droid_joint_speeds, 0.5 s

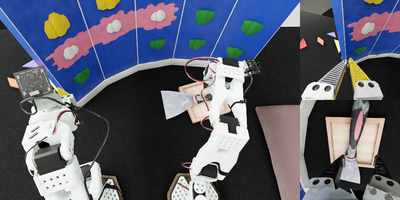R joints 13 23 -15 74 -145, 240 -178 69, 14 -2 -99, -94 -33 -12, 44. L joints -23 -68 30 70 -88, 166 154 215, 82 25 -51, 29 -96 -1, 0. Camera -12 3 573, 42 -3 -91, -1 -100 2

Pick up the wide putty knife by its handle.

[0.03, 0.32, -0.54, 0.28, -0.20, 0.60, -0.04, 0.10, -0.16, -0.01, 0.00, 1.00]
